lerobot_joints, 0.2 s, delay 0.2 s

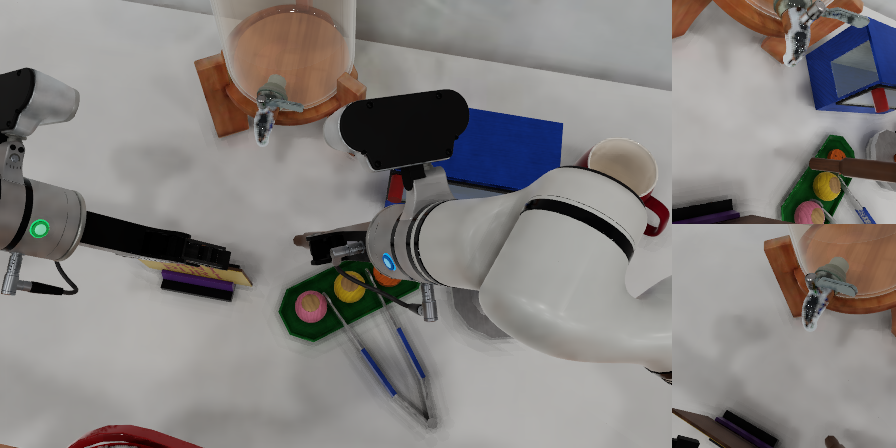R joints 45 103 -120 -104 -136 -78 225, 350 3 158, 30 41 -86, 44 -86 -26, 18. L joints -28 -65 130 98 76 44 -194, 317 126 160, 16 -62 -77, -19 -78 59, 36. Camera 115 -27 754, 39 5 -92, 12 -99 0
{"right_j1.pos": 44.6, "right_j2.pos": 103.2, "right_j3.pos": -119.5, "right_j4.pos": -104.0, "right_j5.pos": -136.0, "right_j6.pos": -77.9, "right_j7.pos": 224.7, "right_grip.pos": 30, "left_j1.pos": -27.9, "left_j2.pos": -65.1, "left_j3.pos": 130.1, "left_j4.pos": 98.0, "left_j5.pos": 76.4, "left_j6.pos": 43.7, "left_j7.pos": -194.0, "left_grip.pos": 60}

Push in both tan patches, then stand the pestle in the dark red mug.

{"right_j1.pos": 72.4, "right_j2.pos": 106.5, "right_j3.pos": -114.8, "right_j4.pos": -73.2, "right_j5.pos": -121.5, "right_j6.pos": -94.4, "right_j7.pos": 220.8, "right_grip.pos": 18, "left_j1.pos": -6.4, "left_j2.pos": -62.9, "left_j3.pos": 130.9, "left_j4.pos": 114.1, "left_j5.pos": 98.3, "left_j6.pos": 27.0, "left_j7.pos": -165.7, "left_grip.pos": 60}
